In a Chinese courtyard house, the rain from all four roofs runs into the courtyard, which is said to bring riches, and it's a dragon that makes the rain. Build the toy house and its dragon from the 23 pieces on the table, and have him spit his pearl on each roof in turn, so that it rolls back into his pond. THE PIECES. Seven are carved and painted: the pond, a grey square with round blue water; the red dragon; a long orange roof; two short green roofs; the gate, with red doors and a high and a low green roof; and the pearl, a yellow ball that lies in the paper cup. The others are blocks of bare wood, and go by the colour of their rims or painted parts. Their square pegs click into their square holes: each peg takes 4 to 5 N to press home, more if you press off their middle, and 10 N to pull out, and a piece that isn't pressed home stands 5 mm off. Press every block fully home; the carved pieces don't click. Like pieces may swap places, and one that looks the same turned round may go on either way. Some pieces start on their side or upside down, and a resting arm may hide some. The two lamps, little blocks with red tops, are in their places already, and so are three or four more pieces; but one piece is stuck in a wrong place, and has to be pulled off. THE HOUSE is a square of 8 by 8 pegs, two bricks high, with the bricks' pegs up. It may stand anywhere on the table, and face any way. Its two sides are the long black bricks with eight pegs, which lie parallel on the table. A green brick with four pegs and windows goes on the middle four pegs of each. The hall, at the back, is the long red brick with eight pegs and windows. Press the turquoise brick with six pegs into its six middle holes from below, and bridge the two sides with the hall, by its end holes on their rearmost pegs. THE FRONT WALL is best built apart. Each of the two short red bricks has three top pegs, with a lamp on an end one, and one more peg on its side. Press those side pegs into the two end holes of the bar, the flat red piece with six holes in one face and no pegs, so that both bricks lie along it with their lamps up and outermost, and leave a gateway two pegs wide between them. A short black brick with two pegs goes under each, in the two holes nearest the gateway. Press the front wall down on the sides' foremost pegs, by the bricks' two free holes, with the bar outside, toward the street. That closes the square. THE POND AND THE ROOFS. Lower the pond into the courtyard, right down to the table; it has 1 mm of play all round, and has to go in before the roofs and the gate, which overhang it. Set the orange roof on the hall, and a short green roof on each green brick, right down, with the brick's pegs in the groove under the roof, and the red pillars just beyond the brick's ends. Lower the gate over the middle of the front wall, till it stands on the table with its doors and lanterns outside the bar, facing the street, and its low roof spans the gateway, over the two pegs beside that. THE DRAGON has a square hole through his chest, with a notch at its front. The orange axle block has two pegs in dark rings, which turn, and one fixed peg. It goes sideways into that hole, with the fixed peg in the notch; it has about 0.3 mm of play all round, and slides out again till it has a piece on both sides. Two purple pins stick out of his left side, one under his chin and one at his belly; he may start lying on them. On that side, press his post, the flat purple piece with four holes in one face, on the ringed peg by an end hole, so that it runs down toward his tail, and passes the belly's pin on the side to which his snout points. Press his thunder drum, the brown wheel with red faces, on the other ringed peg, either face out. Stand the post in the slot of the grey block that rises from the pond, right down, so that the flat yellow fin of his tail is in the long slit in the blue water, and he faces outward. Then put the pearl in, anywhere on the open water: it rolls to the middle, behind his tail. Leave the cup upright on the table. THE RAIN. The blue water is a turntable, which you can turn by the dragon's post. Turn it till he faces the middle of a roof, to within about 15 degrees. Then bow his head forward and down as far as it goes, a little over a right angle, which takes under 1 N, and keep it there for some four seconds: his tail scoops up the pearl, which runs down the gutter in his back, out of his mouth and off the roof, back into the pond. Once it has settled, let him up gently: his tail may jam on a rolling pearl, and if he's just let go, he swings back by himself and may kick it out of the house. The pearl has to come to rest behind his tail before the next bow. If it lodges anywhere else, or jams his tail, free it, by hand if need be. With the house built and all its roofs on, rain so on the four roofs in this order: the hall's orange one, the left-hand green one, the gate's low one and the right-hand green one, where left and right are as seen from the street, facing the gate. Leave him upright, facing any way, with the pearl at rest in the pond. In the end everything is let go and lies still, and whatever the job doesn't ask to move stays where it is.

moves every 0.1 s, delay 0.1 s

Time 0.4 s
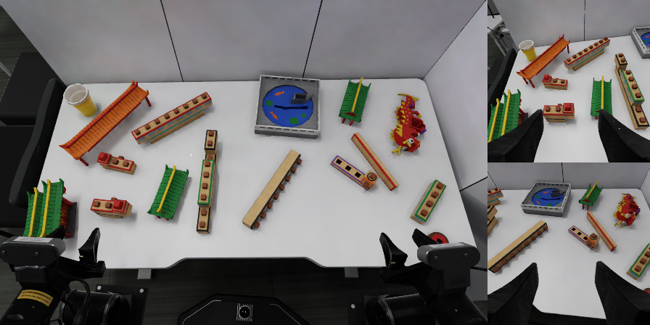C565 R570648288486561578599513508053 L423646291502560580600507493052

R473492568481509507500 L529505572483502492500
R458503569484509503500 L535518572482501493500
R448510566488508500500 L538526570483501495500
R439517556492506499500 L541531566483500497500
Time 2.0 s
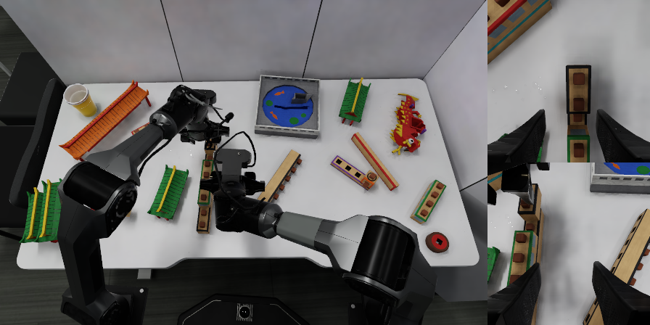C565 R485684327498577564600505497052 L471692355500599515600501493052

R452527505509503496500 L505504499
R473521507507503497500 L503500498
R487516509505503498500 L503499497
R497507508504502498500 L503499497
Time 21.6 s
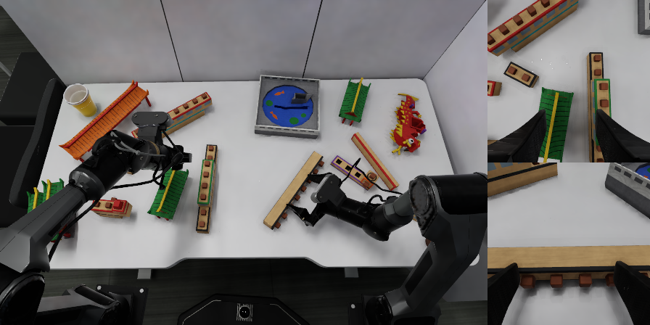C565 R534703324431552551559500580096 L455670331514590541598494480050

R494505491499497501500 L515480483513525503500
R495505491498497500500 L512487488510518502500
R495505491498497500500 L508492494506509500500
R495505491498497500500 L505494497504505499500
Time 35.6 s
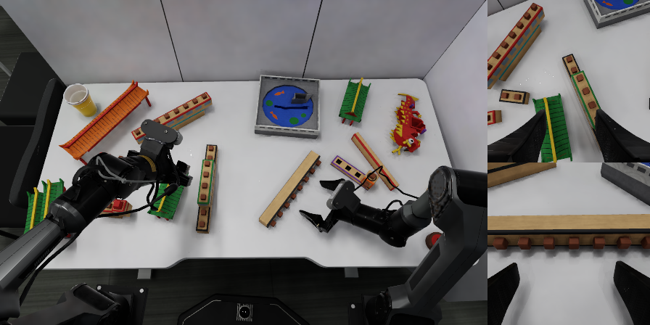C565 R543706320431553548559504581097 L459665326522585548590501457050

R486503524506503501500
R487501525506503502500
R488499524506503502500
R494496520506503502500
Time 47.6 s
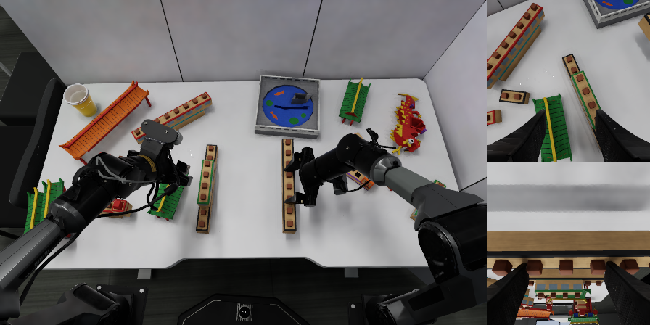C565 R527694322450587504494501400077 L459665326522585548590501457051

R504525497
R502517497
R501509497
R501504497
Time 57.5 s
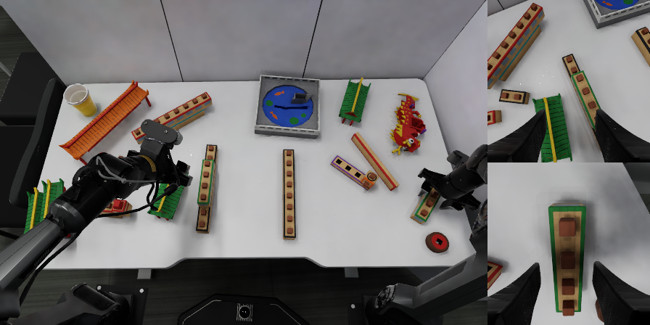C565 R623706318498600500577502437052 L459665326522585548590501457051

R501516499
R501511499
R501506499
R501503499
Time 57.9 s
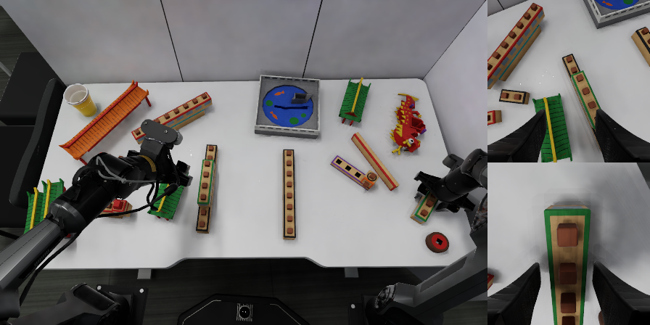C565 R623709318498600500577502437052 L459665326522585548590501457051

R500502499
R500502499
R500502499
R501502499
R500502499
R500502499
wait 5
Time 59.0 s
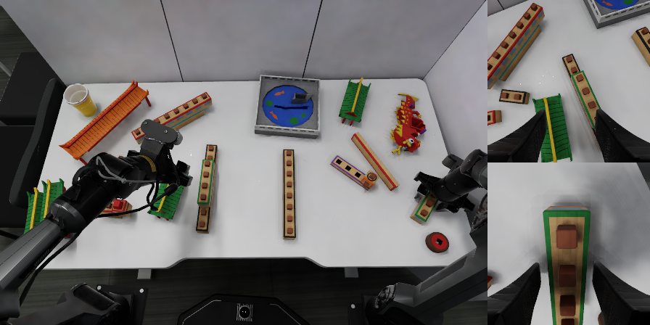C565 R623710318499600500578501437052 L459665326522585548590501457051

hold
hold
hold
R500500500500500500460
R500500500500500500460
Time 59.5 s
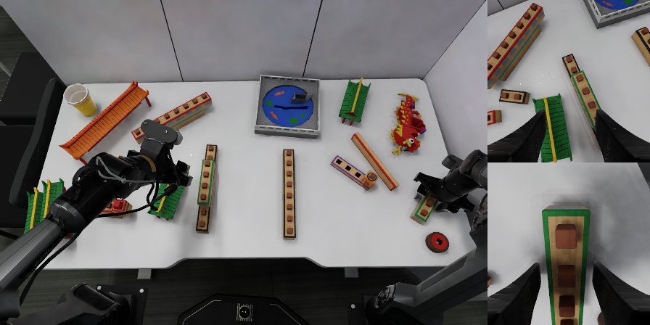C565 R623710318499600500578501437038 L459665326522585548590501457051

R500500500500500500462
R500500500500500500470
R500500500500500500470
R500500500500500500469
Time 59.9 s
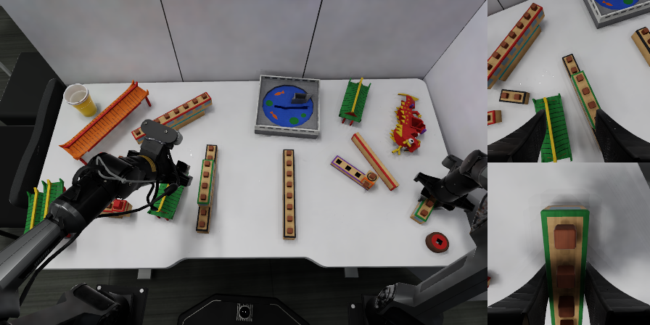C565 R623709318499600500578501437031 L459665326522585548590501457051

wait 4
R499489500
R499479501
R482460507500496500490
R465444514501493500490
R441445517501489500490
R425453516501487500490
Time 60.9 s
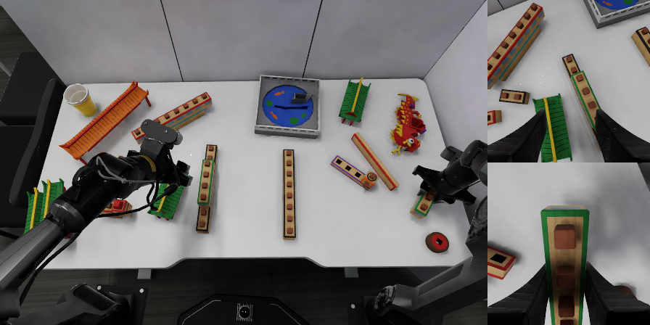C565 R614697322499600501582501443031 L459665326522585548590501457051

R415465510500486501490
R412473504499485501490
R411478500498484501490
R410480500499484501490
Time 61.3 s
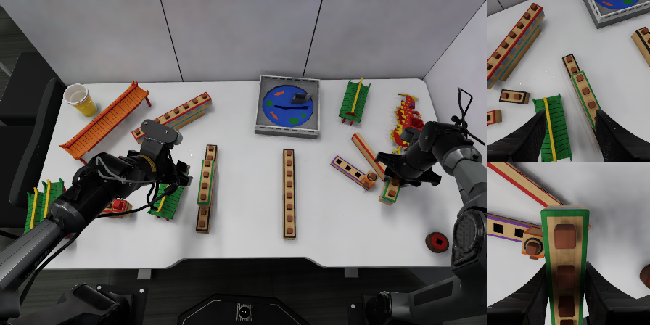C565 R586688326499600501591502459031 L459665326522585548590501457051

R410482501499484500490
R411482504501484500490
R411487503501485500490
R411494500500485500490
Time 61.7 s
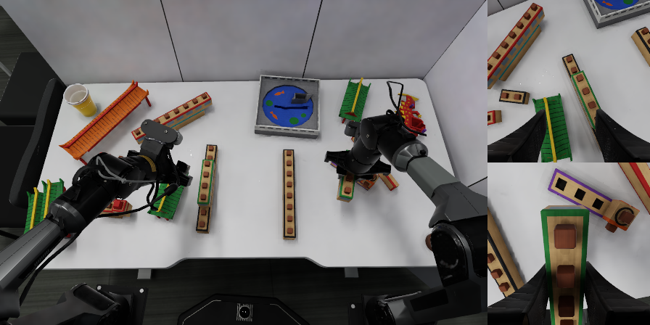C565 R551684328498600501598502481031 L459665326522585548590501457051

R420508495499487500490
R428519491499488500490
R453527492499493499490
R472529496500496500490
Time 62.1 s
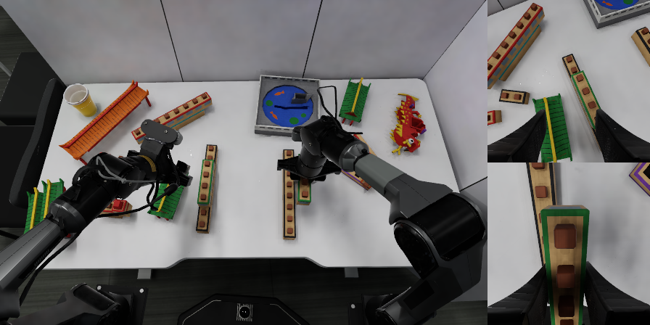C565 R531690325500600498600500494031 L459665326522585548590501457051

R487523501
R496518502
R499510501
R499503501
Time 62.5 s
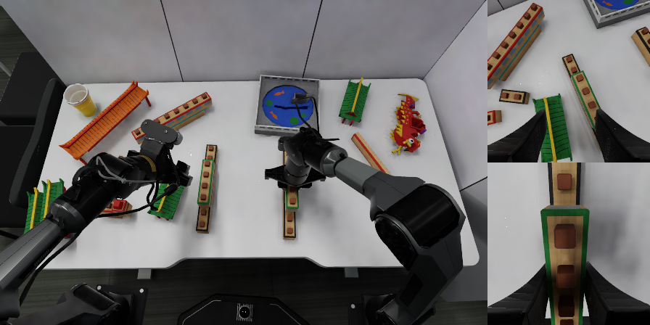C565 R529697325499600499600501495031 L459665326522585548590501457051

hold
R499498501
hold
R499498501
hold
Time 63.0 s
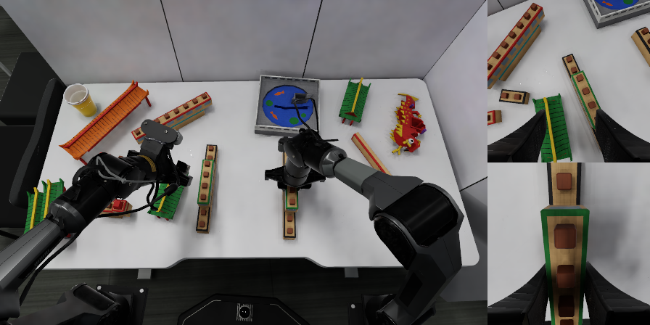C565 R529697325499600499600501495031 L459665326522585548590501457051

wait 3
R499501500
R498503500
R499505500
R500507499
R502510496498500498490
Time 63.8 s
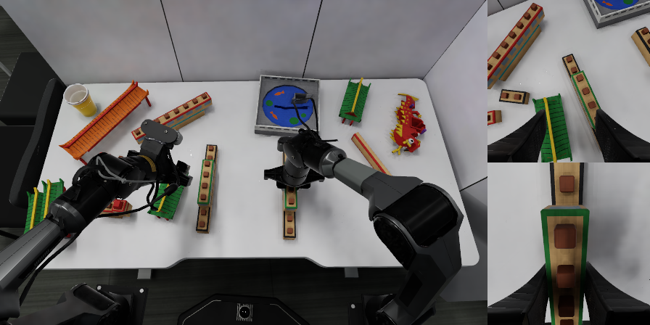C565 R528698325499600500600501495031 L459665326522585548590501457051

R504513493496500497490
R504511494496500498490
R503507495497500499490
R503507495497500499490
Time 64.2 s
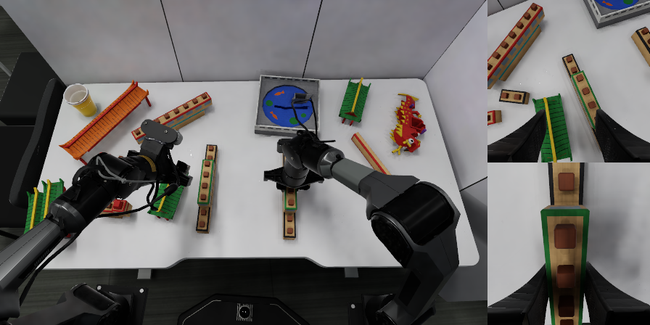C565 R528699325499600499600501495031 L459665326522585548590501457051

R504508495497500498490
R503507495
R503507495497500499490
R503507495497500499490
R504508495497500498490
R503508495497500498490
R503507495
R503507495497500499490
R503507495497500499490
R504507495497500498490
R503507495497500498490
R503507495497500499490
R503507495497500499490
R503508495497500498490
R503507495497500498490
R503507495
R503507495
R503507495
R503507495497500499490
R503507495
R504507498
R506508499
R506508500498500498490
R507508500498500498490
R506508500498500498490
R506508499498500498490
R504503499
R504503500
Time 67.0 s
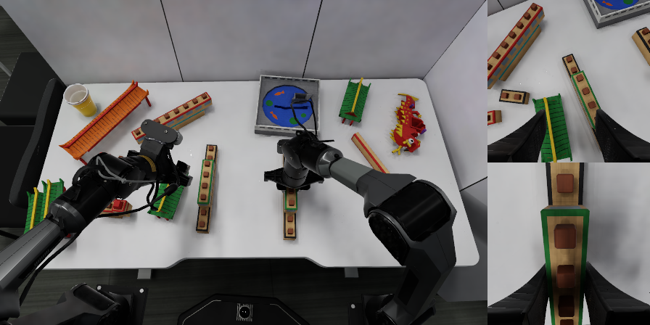C565 R529701325500600498600500495031 L459665326522585548590501457051

R504503500
R504503499
R504503499
R504503500
R507515492496500498490
R510528485494500497490
R513533481492500496490
R515536478491500495490
R518540473488500493490
R521544469486500491490
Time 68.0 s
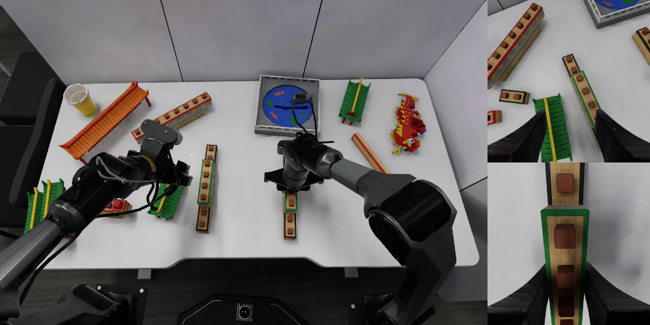C565 R529702325500600499600500495031 L459665326522585548590501457051

R520540470486500492490
R519537471487500492490
R519537471487500492490
R519537471487500492490
R515530477490500494490
R511522483493500496490
R508515489495500497490
R505510493497500499490
R506513492496500498490
R506514491496500498490
R507514491496500498490
R507514491496500498490
R507514491496500498490
R506514491496500498490
R507514490496500498490
R506514491496500498490
R503507495498500499490
R500500500500500500490
R501495500
R502490500
R501484502500502500490
R500478506
R500482507501503501490
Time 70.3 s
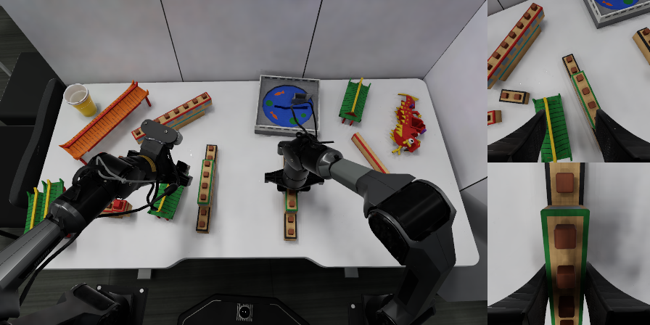C565 R529701325501600498600499495031 L459665326522585548590501457051

R499487508502503501490
R500494506502503502490
R500498505502502501490
R500498505
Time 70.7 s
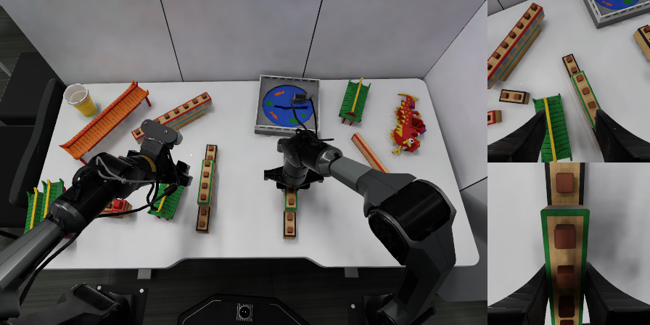C565 R529700325501600498600499493031 L459665326522585548590501457051

R501497504
R500496504
R500495504
R500495504
R500495504
R500495504
R500495504
R500496503
R500496503
R500496503
R500496503
R500496502
R499496502
R499496502
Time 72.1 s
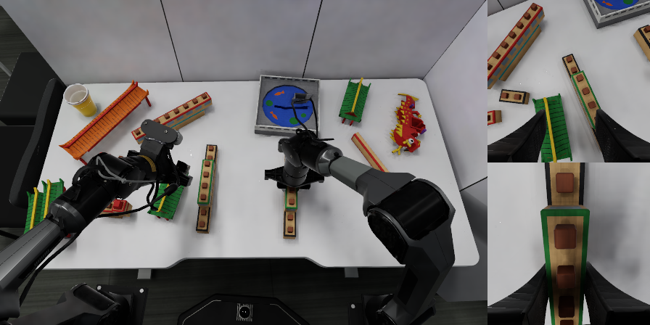C565 R529700326501600498600499492031 L459665326522585548590501457051

R499497502
R499496502
R499496502
R499496502
R499496502
R499497502
R499497501
R499498501
R499498501
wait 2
R499500501
R497501502501500502490
R498501501
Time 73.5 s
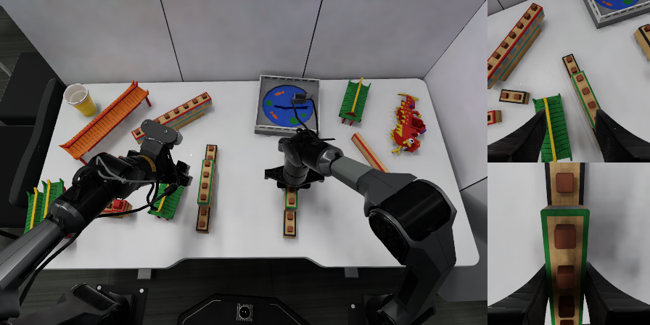C565 R529700326500600499600500492031 L459665326522585548590501457051

R498500501
hold
R499501498
R499501498
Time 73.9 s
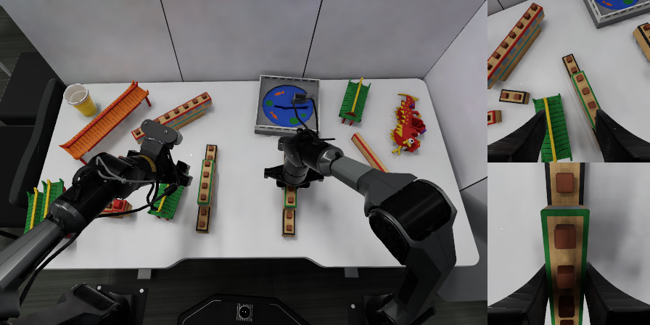C565 R529700327500600500600500492031 L459665326522585548590501457051

R499501498
R499501498
R499501498
R500501498
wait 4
R500501500
R499503500
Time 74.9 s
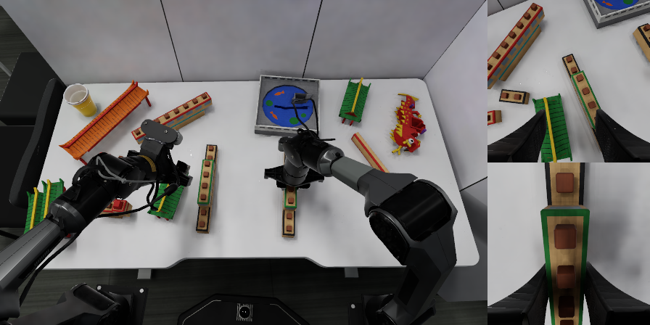C565 R529700326499600499600501492031 L459665326522585548590501457051

R499505500
R500506499
R500506499
R500507499
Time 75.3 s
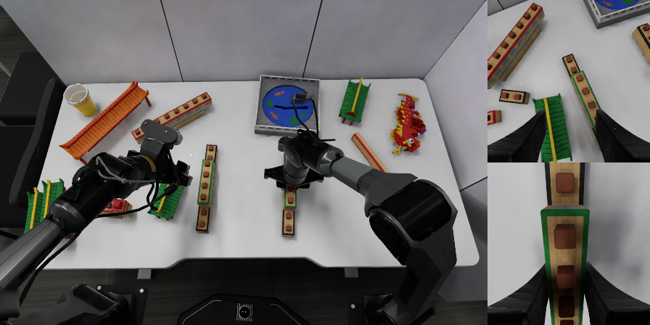C565 R528701327499600500600501492031 L459665326522585548590501457051

R503512495496500498490
R506519489494500496490
R506518490494499496490
R505513492495500497490
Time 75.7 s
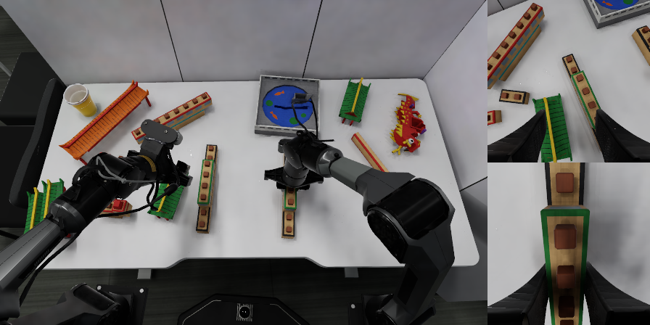C565 R529702326499600499600501492031 L459665326522585548590501457051

R504513492495500497490
R504513492496500497490
R505513492496500497490
R505513492495500497490
R504513492495500497490
R504513492495500497490
R505513492496500497490
R505513492496500497490
R504513492496500497490
R504513492495500497490
R504513492495500497490
R504513492495500497490
R505513492496500497490
R505513492496500497490
R504512493496500497490
R502506496498500499521 L500498507499502501500
R500500500500500500521 L499495514499503502500
R500501500500500500518 L497500533496509504500
L493508550493512506500
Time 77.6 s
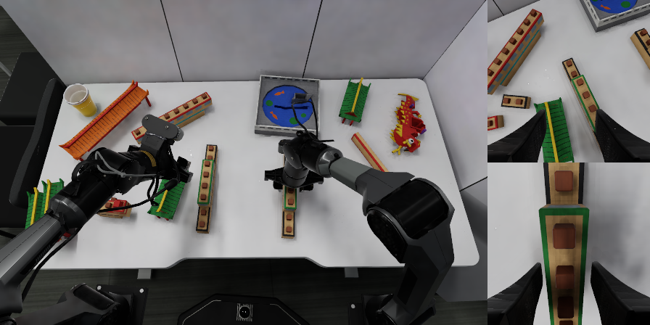C565 R529702326499600499600500492051 L459663334523586546587503452051

R500493500 L488520562492517506500
R500485500 L484528567492520504500
R502471502503497501500 L478535566494521502500
R504459504506494503500 L474539564496522499500
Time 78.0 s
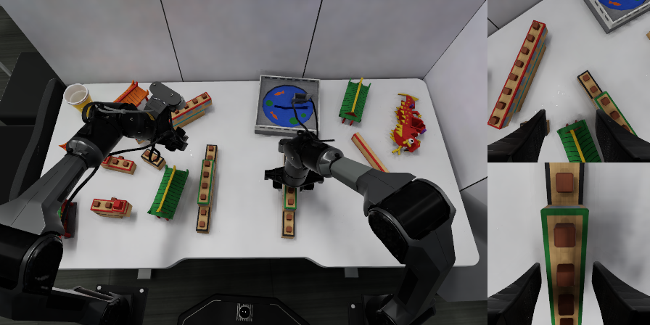C565 R529699326499600500600501492051 L454670354526590536578503437051

R512447505516485506500 L470543558499521497500
R520440505524478509500 L468545554501520495500
R526441501530473507500 L471541542502517495500
R526443502534472505500 L475537534502514495500
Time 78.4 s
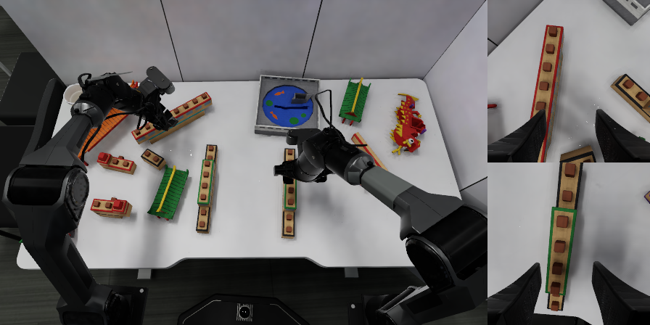C565 R534681326488597519599510513051 L443685374536588531563502422051

R522451501531477502500 L485528520502509496500
R519458500527481500500 L493521512501506497500
R513469500519487499500 L498512505500503498500
R508477501513492498500 L500505502
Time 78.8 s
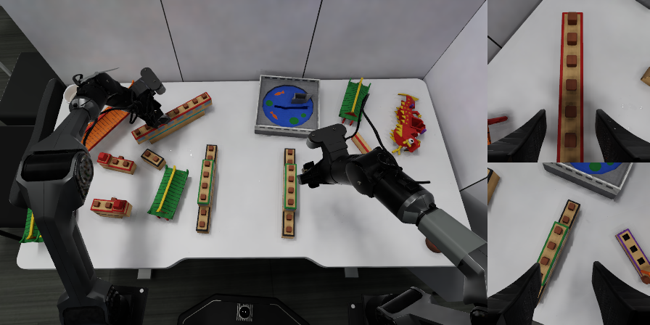C565 R541667325478587543593504537051 L439693380540587530557502418051

R503487502507496499500 L501502499
R502493502504498499500 L502502499
R501497502 L502502499
R501498502 L502502499
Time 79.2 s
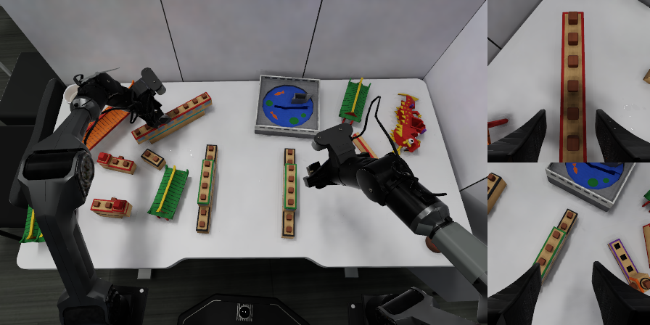C565 R541664325477586547591502540051 L439693380540586530556502417051

R501497502 L501502499
R501497502 L501502499
R501497502 L502502498
R501497502 L502502498
R501497502 L502503498
R500498502 L501503498
R500498502 L501503498
R500499502 L502503498
L502503498
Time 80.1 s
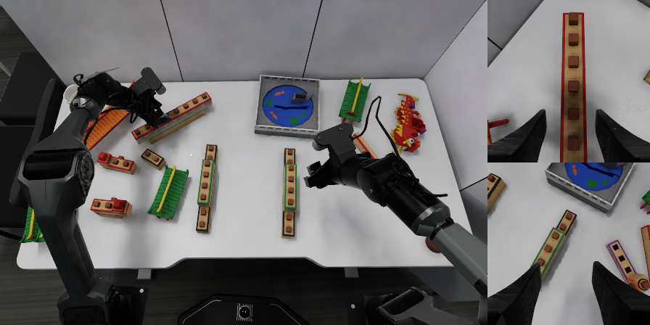C565 R541664325478585548591501541051 L439693381540586530556502417051

L502503498
L501503498
L501503498
L501503498
L502503498
L502503498
L502503498
L501503498
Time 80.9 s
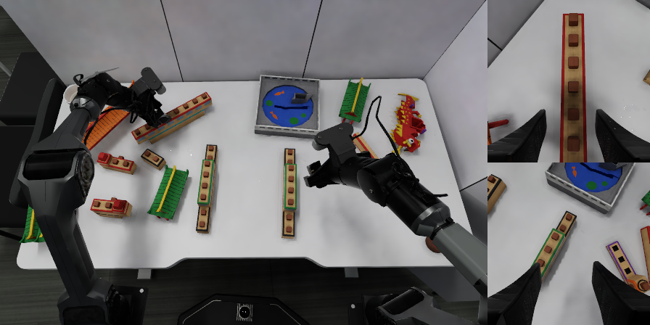C565 R541664326478585548591501541051 L439693381541586530556502417051

L501503498
L501502498
L501502498
L501502498
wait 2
L504508501
L508514503
L511520506
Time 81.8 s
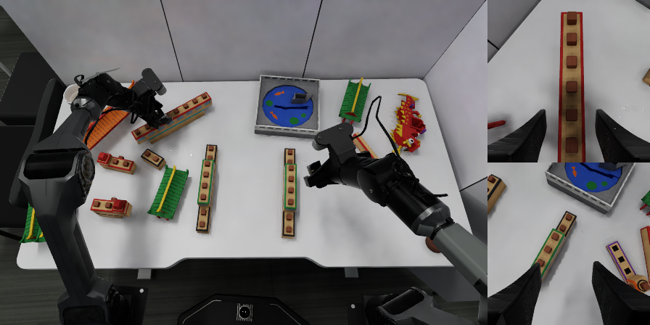C565 R541664326478585548591501541051 L440695380542587528556500417051

L512522508
L511519511
L509515512
L505508510
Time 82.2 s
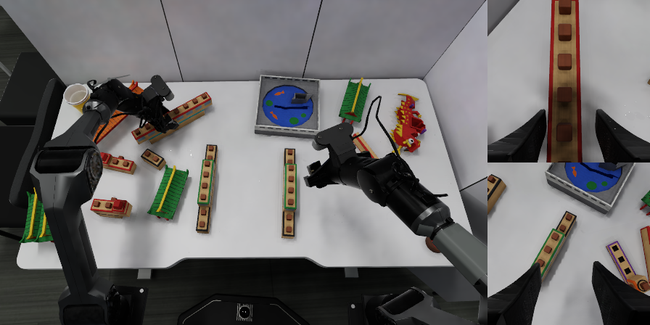C565 R541664326478585548591501541051 L444702381542587526555498417051

L502502507
L500499506
L500498505
L500498505
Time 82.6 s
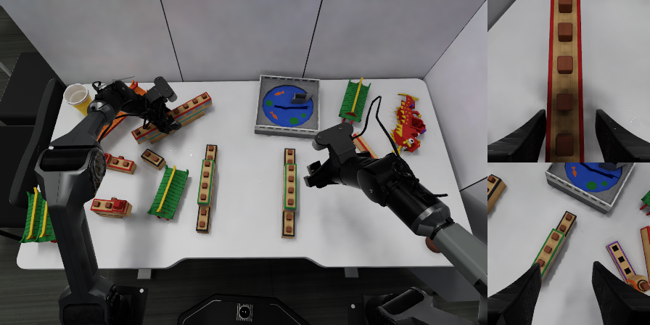C565 R541664326478585548591501541051 L444703382542587527556499417051

L499498505
L500498505
L500498505
L500498505
L500498504
L500498504
L500498504
L500499503
L500498503
L500499503
L500499503
L500499503
L500499503
L500499503
L500499502
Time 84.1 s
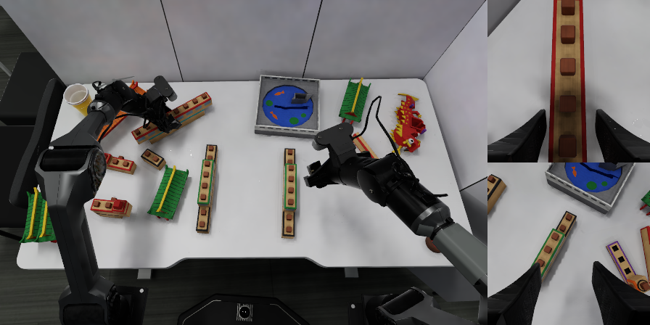C565 R541664326478585548591501541051 L444703382542587528556500417051

hold
hold
hold
hold
L500500500500501500460
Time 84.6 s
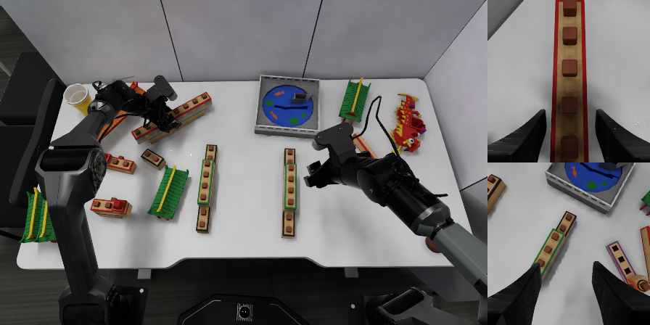C565 R541664326478585548591501541051 L444703383542586528556500417051

L500500500500501500460
L500499500500501500463
L500500499500501499469
L500500499500500499469
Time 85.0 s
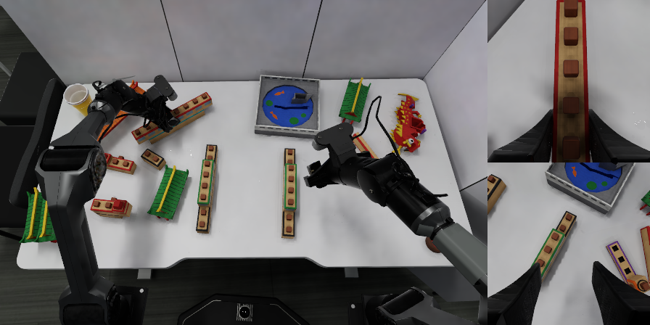C565 R541664326478585548591501541051 L444703383542586528556500417031

L500500499500501500469
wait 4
L500493499
L500486499
L514476497500504499490
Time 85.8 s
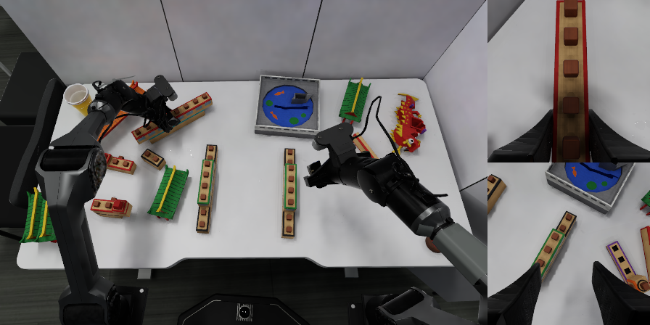C565 R541664326478585548591501541051 L444703383542586528555500417031

L529467496501508499490
L553457490503514500490
L571450484504519500490
L581451475504522500490
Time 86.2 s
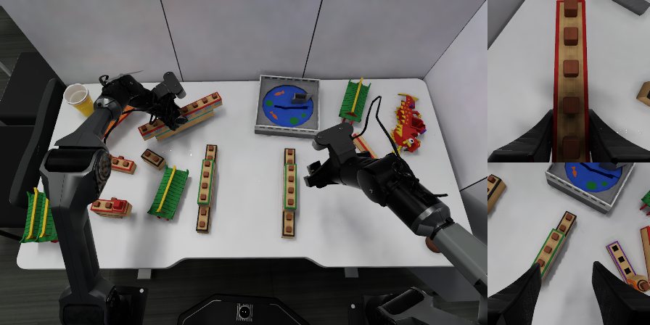C565 R541664326478585548591501541051 L458695380546586523543501410031

L583455469504523499490
L579463462503523500490
L577468458503524500490
L568482457501524501490
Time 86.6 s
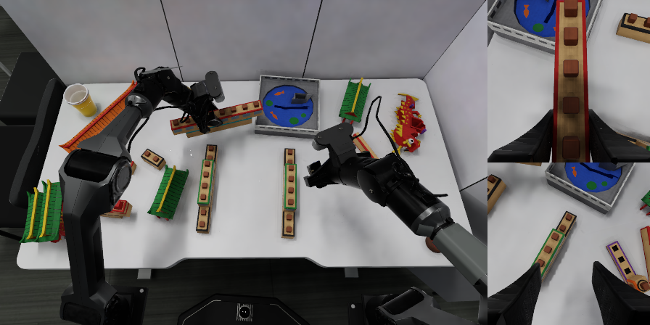C565 R541664326478585548591501541051 L486686369551585511518502402031

L561494457500523502490
L539509469499517502490
L521522481498511503490
L507523492499505502490
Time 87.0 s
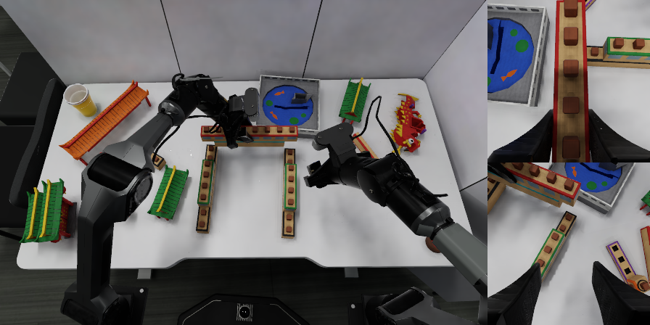C565 R541664326478585548591501541051 L503688356551586498495501400031

L500518499
L498507502
L499500504
L499496504
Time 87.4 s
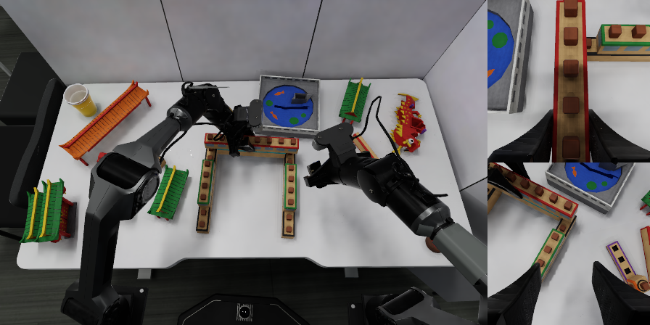C565 R541664326478585548591501541051 L503694355549587496493499400031

L499495503
L499495503
L498495503
L498495503
L498495503
L499495503
L499495503
L499495502
L499495502
L499495502
L499495502
L500495502
L500495502
L500495502
L500495502
L500495502
L500495502
L500495501
L500496501
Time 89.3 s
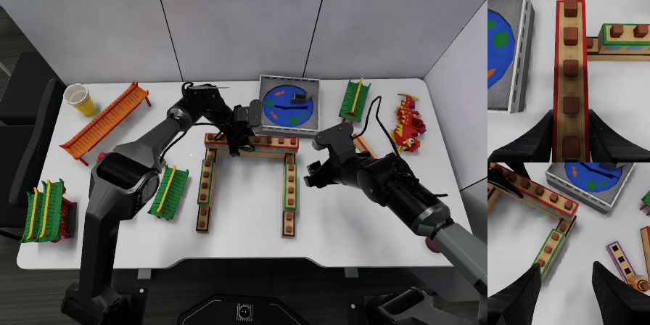C565 R541664326478585548591501541051 L503693355550587496493500400031

L500497501
L500498501
L500498501
L499498501
L498499502
L497499502
L497500502500499499490
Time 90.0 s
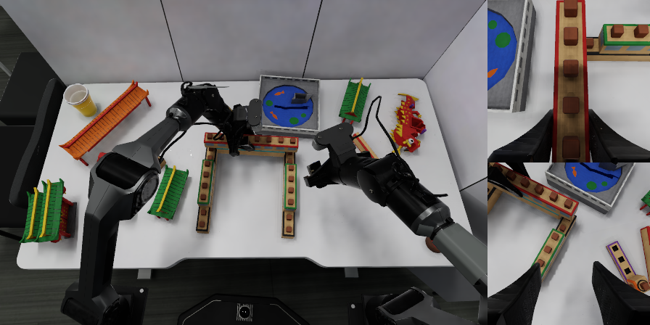C565 R541664326478585548591501541051 L502693356550587497494500400031

L498500501
hold
hold
hold
